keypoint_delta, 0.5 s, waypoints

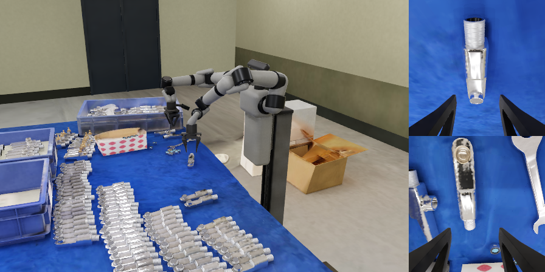R -193 686 2102, 0 100 -1, 42 -1 -91, 51. L -66 717 1753, -1 97 -24, 100 0 -4, 47. Camera 787, 0 34 94, 100 0 0

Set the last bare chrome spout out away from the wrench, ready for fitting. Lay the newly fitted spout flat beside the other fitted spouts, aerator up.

R501524508495500505503501499 L499500500504501502495500500
